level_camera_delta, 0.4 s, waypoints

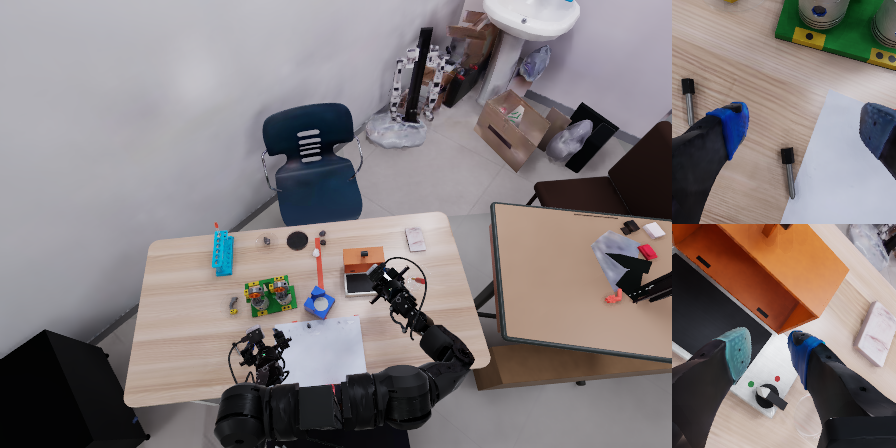R 124 1128 453, -24 63 74, 71 -40 58, 24. L -261 1171 258, -29 67 68, 90 -6 44, 69. Camera 1251, -2 87 50, 100 2 0

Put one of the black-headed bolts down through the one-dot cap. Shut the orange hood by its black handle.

R465480515514540539501 L513521466451491481501
